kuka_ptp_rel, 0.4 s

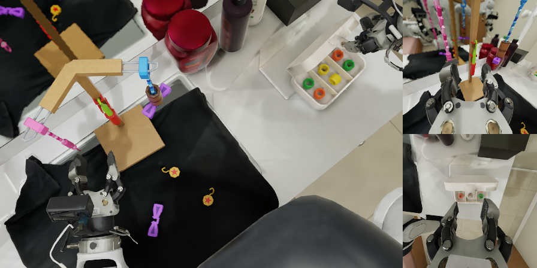R joints -144 -26 164 -117 -7 -4 80, 308 -502 219, 41 6 -91, 13 -99 0, 54. L joints 85 -46 -53 -123 54 15 4, 426 88 239, 85 -53 6, -53 -84 6, 49. Camera 211 -7 980, 17 -13 -98, -61 -79 0

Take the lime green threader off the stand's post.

R: GRIP(55.2)
L: PTP_REL {A1 -5.04, A2 -12.88, A3 8.80, A4 6.40, A5 12.14, A6 14.69, A7 -10.91}
L: GRIP(50.0)
